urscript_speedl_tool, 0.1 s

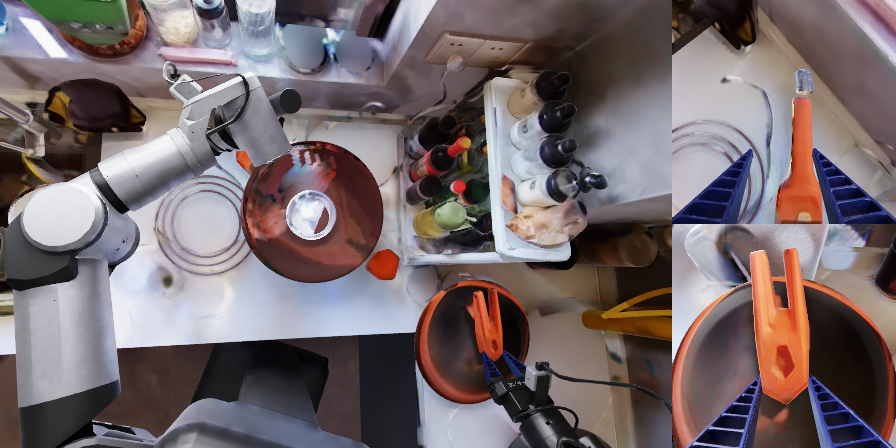R 527 783 -192, -8 72 69, 99 0 11, 45. L -127 752 296, -38 88 30, 61 -1 79, 62. Camera 910, 18 97 13, 98 -18 0

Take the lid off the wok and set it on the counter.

speedl(in_tool([-0.035, 0.039, 0.025, -0.16, -0.07, 0.12]), a=5) # right
rq_move(254) # right
speedl(in_tool([0.000, 0.000, 0.000, 0.00, 0.00, 0.00]), a=5) # left
rq_move(101) # left
